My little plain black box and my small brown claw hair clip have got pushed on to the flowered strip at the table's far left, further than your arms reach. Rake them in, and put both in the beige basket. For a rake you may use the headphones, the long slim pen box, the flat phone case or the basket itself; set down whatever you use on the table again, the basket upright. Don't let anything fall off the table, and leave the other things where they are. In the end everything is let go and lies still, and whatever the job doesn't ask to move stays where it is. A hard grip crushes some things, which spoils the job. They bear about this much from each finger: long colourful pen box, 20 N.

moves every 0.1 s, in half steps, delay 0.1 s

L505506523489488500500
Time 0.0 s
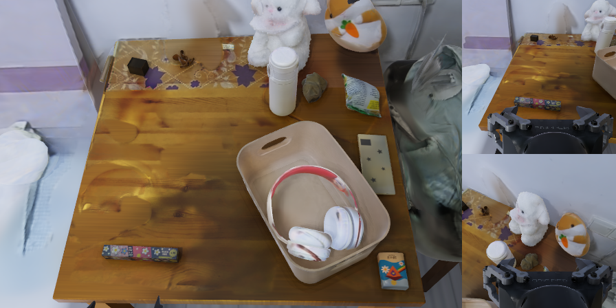C558 R554638423475582552590501543103e636539331 L445676298495557582600501506102e492627155

L508510543481476500500
L526498564484476498500e304446527
L528514554479476499500e268438563
L529532550476470496500e284476609
L530540553476464496500e332542647
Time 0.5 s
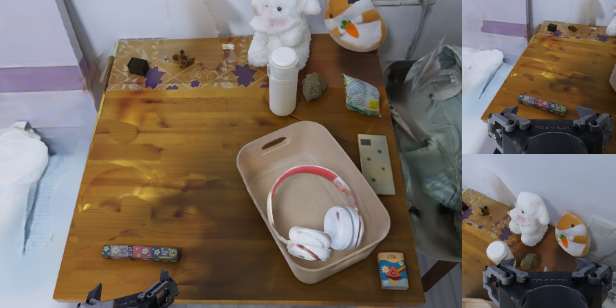C558 R554638423475582552590501543103e636539331 L445678308480566572597500526102e465626164

L531552549480460497500e391584654
L532562547485458499500e448610654
L536574536497460503500e496602615
L541574529509468503500e538584566
L528552510504484499500
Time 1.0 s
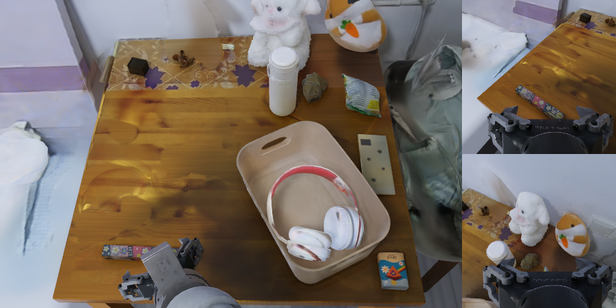C558 R554638423475582552590501543103e636539331 L451690319458570558582502557102e448643191

L518546502505486504500
L511542506514482509500
L524556498509486505500
L511532498503492503500
L508526501503494503500e549524494
